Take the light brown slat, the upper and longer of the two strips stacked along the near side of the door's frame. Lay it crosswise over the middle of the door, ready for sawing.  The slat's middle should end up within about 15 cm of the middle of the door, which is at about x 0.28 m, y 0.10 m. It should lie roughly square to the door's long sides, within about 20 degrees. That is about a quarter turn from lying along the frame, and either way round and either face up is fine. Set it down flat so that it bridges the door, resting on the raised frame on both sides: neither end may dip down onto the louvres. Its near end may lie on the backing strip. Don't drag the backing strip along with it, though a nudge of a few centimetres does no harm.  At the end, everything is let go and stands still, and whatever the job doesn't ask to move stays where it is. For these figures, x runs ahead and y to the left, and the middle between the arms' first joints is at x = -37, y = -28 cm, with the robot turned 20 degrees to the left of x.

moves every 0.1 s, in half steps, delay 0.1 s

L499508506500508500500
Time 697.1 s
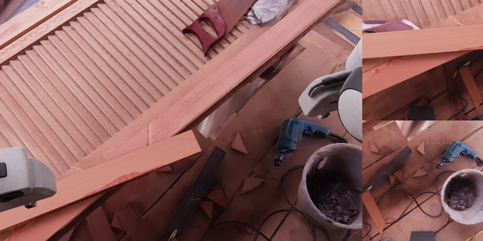C565 R574662330499600501597500526078e605578218 L427664286500600500596500530078e459578177

L498518511500514500500
L497532521500524500500
L497540528500530500500
L496546531500534500500
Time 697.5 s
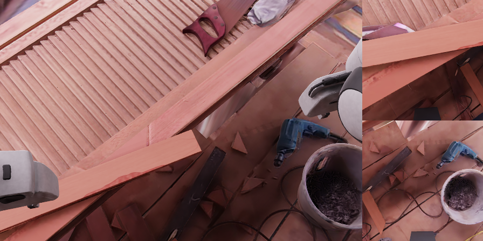C565 R574662330499600501597500526078e605578218 L427669290500600500599500514078e457576182

L494548532500536500500
L494548532500538500500
L494548532500538500500
L494548532500538500500
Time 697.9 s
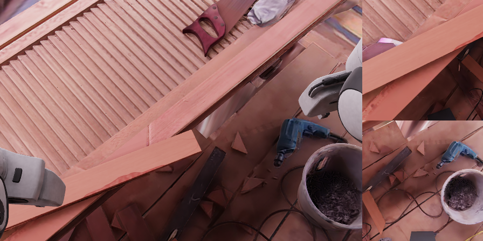C565 R574662330499600501597500526078e605578218 L426679296499600500599501486078e451573194

L493548530502538499500
L495550529502538499500
L494550528500536500500
L497550528500536500500
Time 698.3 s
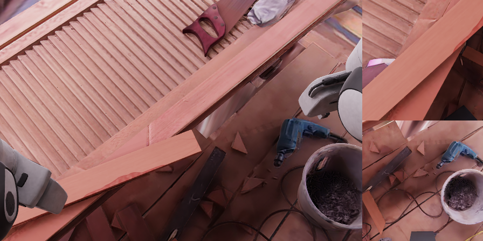C565 R574662330499600501597500526078e605578218 L425690301500600500591500459078e448571207

L495550529500538500500
L496552527500538500500
L496554524500538500500
L498554523502536499500
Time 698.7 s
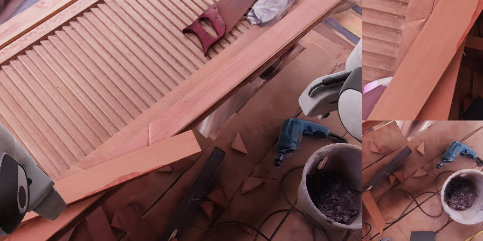C565 R574662330499600501597500526078e605578218 L424700306499600500576501434078e445572221

L497554521501536497500
L497552518499536498500
L496546517500532500500
L500532512502522499500
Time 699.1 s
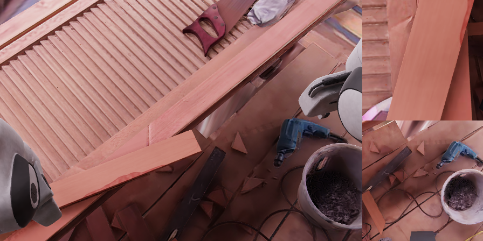C565 R574662330499600501597500526078e605578218 L424711310499600500556500417078e444575233

L500526507502518499500
L499522506500516500500
L499524506500514500500
L500518504500510500500
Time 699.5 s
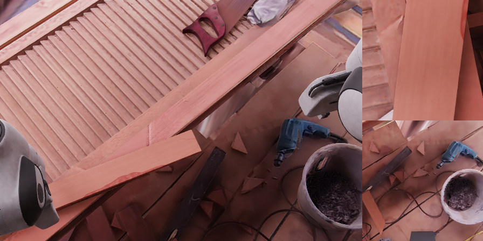C565 R574662330499600501597500526078e605578218 L424716310500600500546500411078e444577239

L500514504502508499500
L499514503500510500500
L499516503500510500500
L499512503
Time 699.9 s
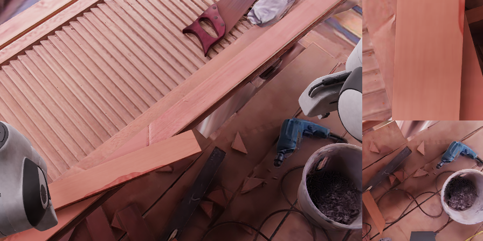C565 R574662330499600501597500526078e605578218 L424719311500600500540500408078e444578242

L499508503500504500500
L498508501500506500500
L499506503
L499504503
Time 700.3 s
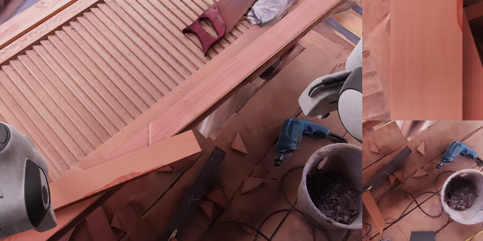C565 R574662330499600501597500526078e605578218 L424720311499600500537500407078e443579243

hold
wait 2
L502506499
L502512499
L502514499
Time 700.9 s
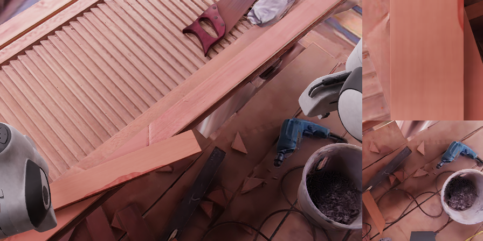C565 R574662330499600501597500526078e605578218 L424721311499600500537500407078e443579244

L502514499
L502514499
L502514499
L500514500
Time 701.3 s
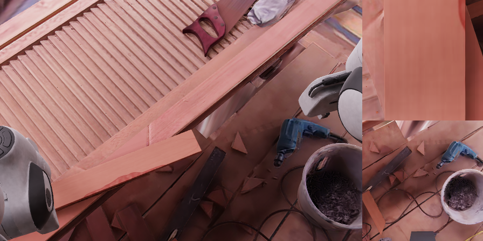C565 R574662330499600501597500526078e605578218 L424724310499600500537500407078e443581247

L500514500501498497500
L500512500
L500514500
L501514502
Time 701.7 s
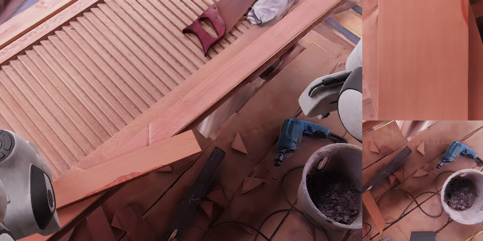C565 R574662330499600501597500526078e605578218 L424726310501600500538500407078e442582249

L501512502
L499514503
L498514501
L500514500
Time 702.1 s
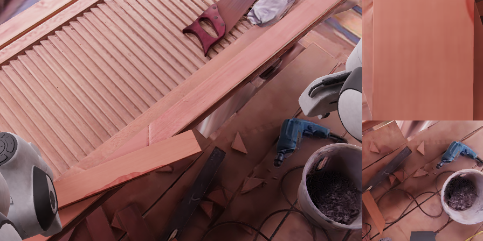C565 R574662330499600501597500526078e605578218 L424729310501600500538500407078e442583251

L500506500
hold
hold
hold
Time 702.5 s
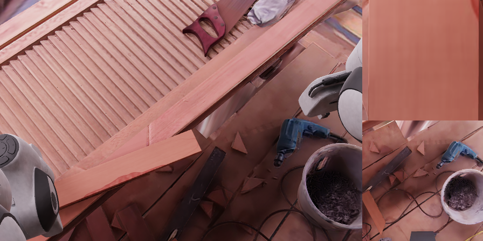C565 R574662330499600501597500526078e605578218 L424730310501600500538500407078e441584252

hold
L500500500500500500460
L500500500500500500460
L500500500500500500460
L500500500500500500460
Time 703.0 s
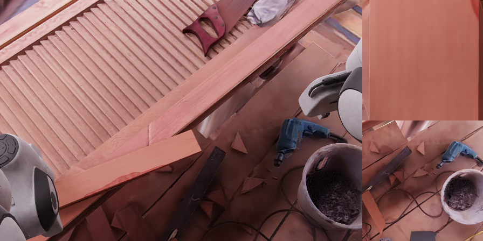C565 R574662330499600501597500526078e605578218 L424730310501600500538500407062e441584252

L500500500500500500460
hold
L500490500
L500480500
L500462500
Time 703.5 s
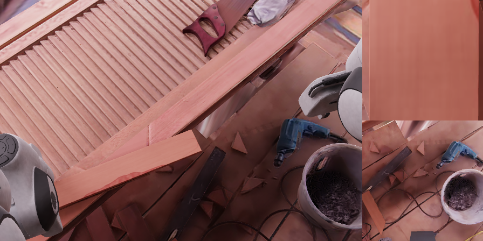C565 R574662330499600501597500526078e605578218 L424728310501600500538500407062e442583250

L500450500
L500448500
L500448500
L499472498
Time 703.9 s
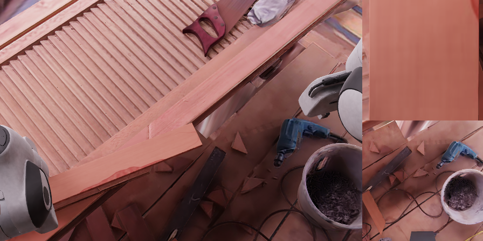C565 R574662330499600501597500526078e605578218 L424718310501600500537500407062e443579243

L500490500
L500504500
hold
hold
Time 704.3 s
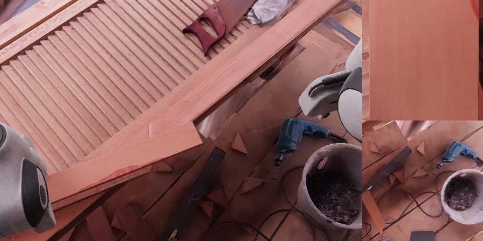C565 R574662330499600501597500526078e605578218 L425717310501600500537500407062e443578240

hold
hold
hold
hold
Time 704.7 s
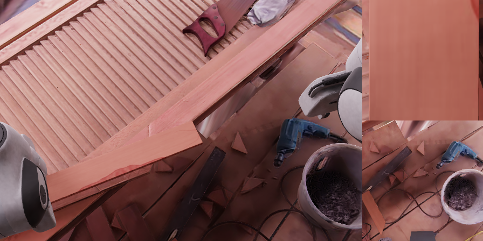C565 R574662330499600501597500526078e605578218 L424717310501600500538500407062e444578241

L508500523500494500490
L517500549500486500490
L525502569498478501490
L526504571498474501490
L518502558500478500490
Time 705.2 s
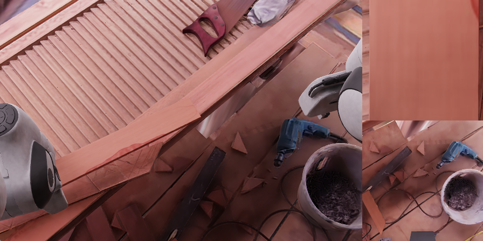C565 R574662330499600501597500526078e605578218 L429717324500600501552501415062e445581247

L516500556500474500490
L519500559499466498490
L517502546499478498490
L517504546499478498490
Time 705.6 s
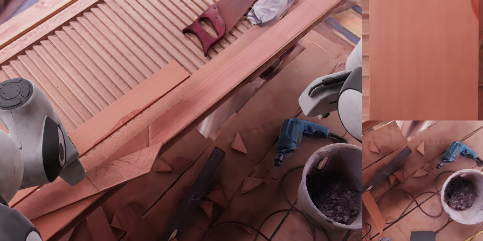C565 R574662330499600501597500526078e605578218 L433717334500600501566500425062e447584252

L513502551500466500490
L522498569500462500490
L528502570497464499490
L520504561499464498490
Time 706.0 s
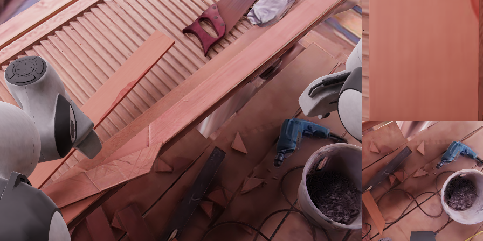C565 R574662330499600501597500526078e605578218 L436717345500600501583501444062e449588259

L516502559500464500490
L520500558500462500490
L522500557497462499490
L519500559499464498490
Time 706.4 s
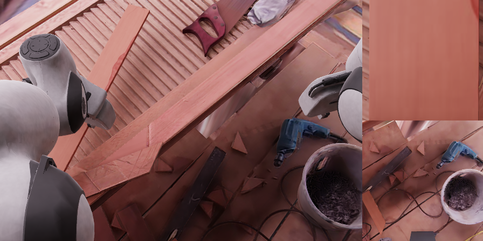C565 R574662330499600501597500526078e605578218 L440717357499600501595501470062e452594265

L516502556499464498490
L517502553500462500490
L520502554500462500490
L518500555500464500490
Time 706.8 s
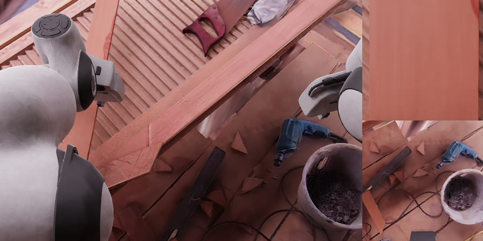C565 R574662330499600501597500526078e605578218 L444717368499600501600501497062e456600270

L517502553499464498490
L516502551499462498490
L519502552499462498490
L518504550499464498490
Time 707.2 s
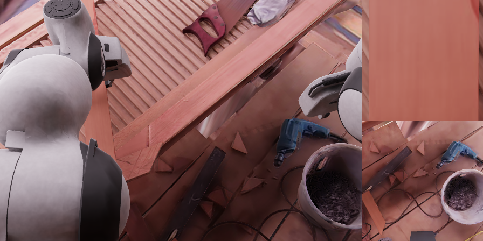C565 R574662330499600501597500526078e605578218 L447717378499600501597501525062e459607276

L516506551500464500490
L516510551500462500490
L518512550497462499490
L518518550499464498490
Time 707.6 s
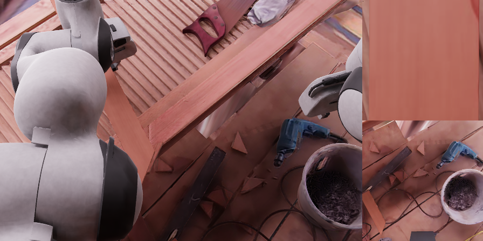C565 R574662330499600501597500526078e605578218 L451719388499600500586501551062e461616281

L513522551499464498490
L507516529500478500490
L506522520499488498490
L502524515499486498490
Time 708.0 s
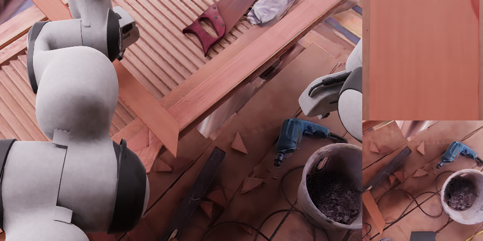C565 R574662330499600501597500526078e605578218 L453722395499600500576501565062e462627285

L505532518499486498490
L503522512500492500490
L502512506
L498510501
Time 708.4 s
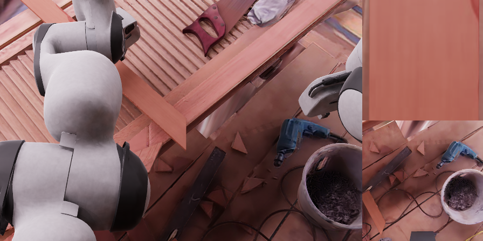C565 R574662330499600501597500526078e605578218 L454727398498600500571501570062e462632287

L500518500
L501520502
L502514503
L499512503
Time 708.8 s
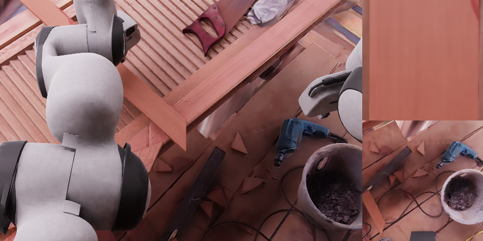C565 R574662330499600501597500526078e605578218 L454730398498600500571502570062e462634287

L498516501
L498514501
L501508502
L500504500
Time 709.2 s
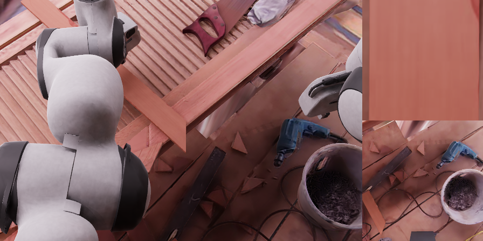C565 R574662330499600501597500526078e605578218 L454732398498600500571501570062e461635287

L500504500
L500504500
L500504500
L499504498
L499504498
L499504498
L499504498499498498516
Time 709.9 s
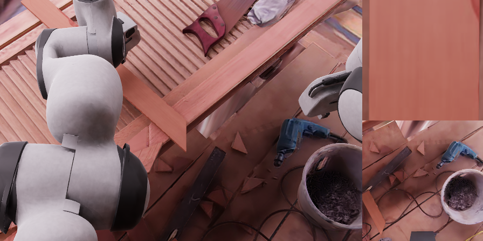C565 R574662330499600501597500526078e605578218 L454732398499600500571501570062e461635287

L499504498499498498516
L499504498500500500516
hold
L503494501
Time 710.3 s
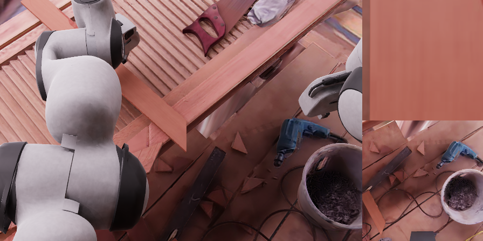C565 R574662330499600501597500526078e605578218 L454733398499600500571500570077e461635288

L499496498
hold
hold
L502488499
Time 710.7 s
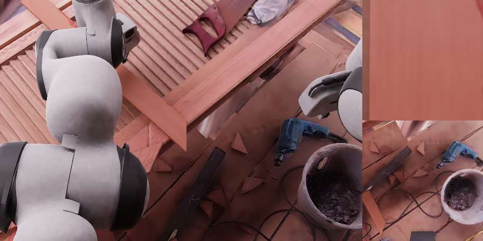C565 R574662330499600501597500526078e605578218 L453732398499600500571501571076e461634287

L502476499
L500450496
L499432491
L499414479
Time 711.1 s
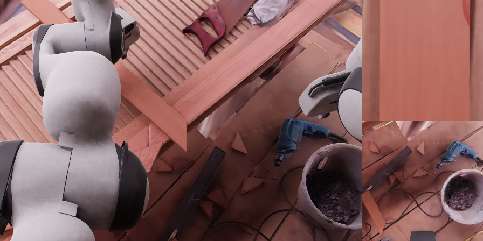C565 R574662330499600501597500526078e605578218 L454723398499600500571500570076e461628285

L501406471
L499416465
L498426463
L498452471
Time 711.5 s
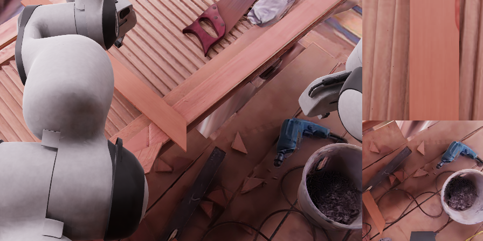C565 R574662330499600501597500526078e605578218 L454705392499600500571500571076e462614279

L499466477
L500488488
L500498496
hold
